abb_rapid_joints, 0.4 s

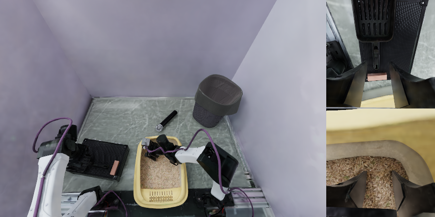R joints 49 107 47 25 -24 -22, 253 69 38, 20 84 -51, 98 -17 10, 49. L joints 16 61 63 -77 -19 -64, 173 380 186, 16 38 -91, 98 -17 10, 45. Camera -50 -2 858, 63 -4 -78, -3 -100 3
T_ROB_R: MoveAbsJ [48.7,106.8,47.4,25.1,-23.9,-21.5], vmax, fine, tool0;
T_ROB_R: g_MoveTo 49.4;
T_ROB_L: MoveAbsJ [15.6,61.0,63.5,-76.9,-19.0,-63.5], vmax, fine, tool0;
T_ROB_L: g_MoveTo 45.4;

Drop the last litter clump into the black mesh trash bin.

T_ROB_R: MoveAbsJ [49.4,106.9,46.7,26.1,-23.0,-20.1], vmax, fine, tool0;
T_ROB_R: g_MoveTo 49.7;
T_ROB_L: g_MoveTo 45.5;
